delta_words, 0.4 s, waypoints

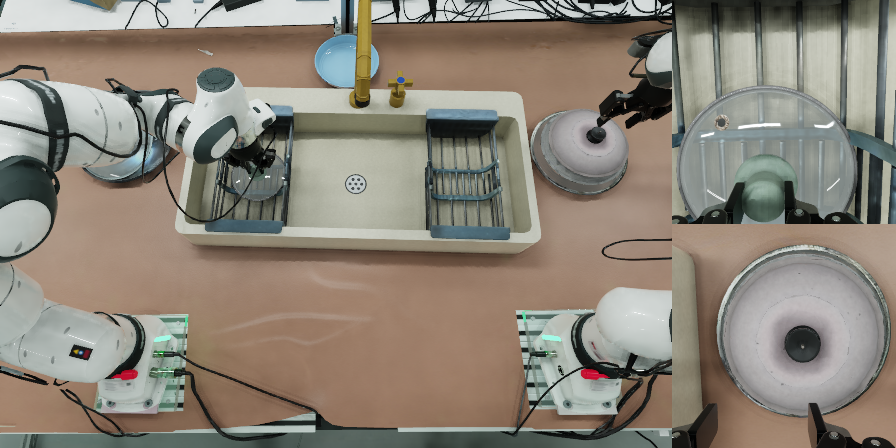R 638 815 523, -8 100 1, 100 8 -5, 67. L -231 960 482, 1 100 -1, 100 -1 -5, 32. Camera 1035, -2 95 32, 100 2 0

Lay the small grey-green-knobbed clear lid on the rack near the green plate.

R right 23 down 6 away 11 tipnear 1 ccw 1 tipright 3 close 1 L left 8 down 3 near 7 tipleft 1 close 31
